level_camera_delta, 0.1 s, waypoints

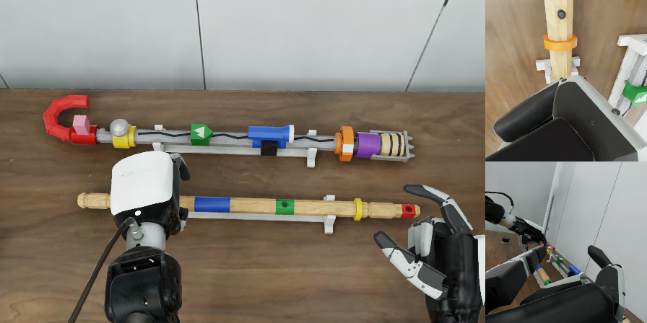R 192 651 262, -83 -21 51, 55 -26 79, 56, tips -10 118 183, -8 193 178, -16 124 109, -30 128 112, -51 130 118. L -82 780 344, 37 92 16, 4 -19 98, 46, tips 50 127 170, 46 192 165, 39 129 100, 54 130 101, 76 130 103. Camera 844, 0 89 46, 100 0 0

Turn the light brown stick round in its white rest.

R500500500500499500498t500500500i500500500 L502517499499499500498t500500500i500500500
